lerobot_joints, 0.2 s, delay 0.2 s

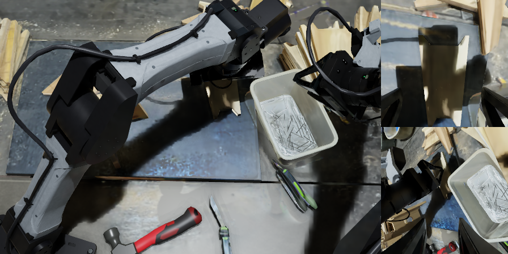R joints -6 98 82 -58 -41 9, 372 -157 202, 28 63 -72, -4 -75 -67, 40. L joints -34 130 111 -61 -17 -57, 427 1 83, 31 15 -94, 42 -91 -1, 94. Camera -12 -63 832, 37 11 -92, 28 -96 0
{"right_j1.pos": -5.8, "right_j2.pos": 97.6, "right_j3.pos": 82.1, "right_j4.pos": -58.4, "right_j5.pos": -41.3, "right_j6.pos": 8.5, "right_grip.pos": 40, "left_j1.pos": -34.0, "left_j2.pos": 129.6, "left_j3.pos": 110.9, "left_j4.pos": -61.2, "left_j5.pos": -17.1, "left_j6.pos": -57.4, "left_grip.pos": 96}

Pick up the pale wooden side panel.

{"right_j1.pos": -5.8, "right_j2.pos": 97.6, "right_j3.pos": 82.1, "right_j4.pos": -58.4, "right_j5.pos": -41.3, "right_j6.pos": 8.7, "right_grip.pos": 41, "left_j1.pos": -32.9, "left_j2.pos": 132.1, "left_j3.pos": 107.9, "left_j4.pos": -55.4, "left_j5.pos": -16.4, "left_j6.pos": -55.9, "left_grip.pos": 90}
